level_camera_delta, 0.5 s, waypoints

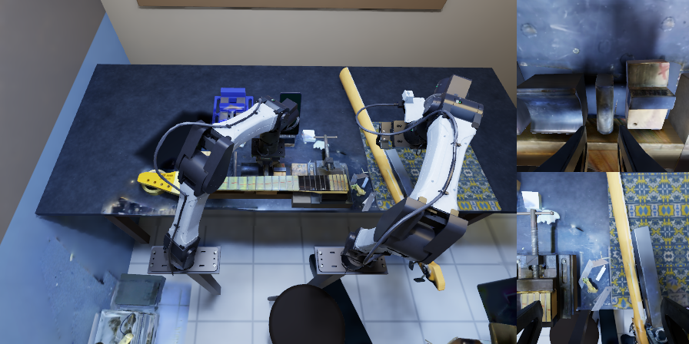R 387 620 448, 0 91 42, 100 0 0, 97. L 35 791 479, -4 100 -3, 100 4 -1, 27. Camera 873, 1 87 49, 100 -1 0

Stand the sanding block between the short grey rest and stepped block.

R500500500500500500501 L502458501504501496509
